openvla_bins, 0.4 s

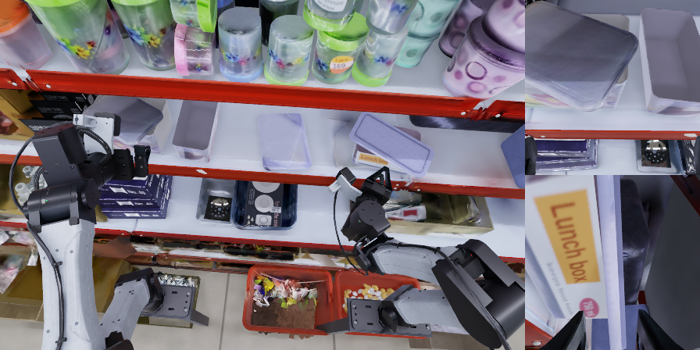R 311 -1 778, 52 -74 42, 5 -47 -88, 33. L -309 -58 666, 5 -43 90, 100 5 -2, 98. Camera 743, 3 -49 -87

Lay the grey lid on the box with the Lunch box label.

127 128 127 129 126 127 84 128 128 128 128 128 128 255
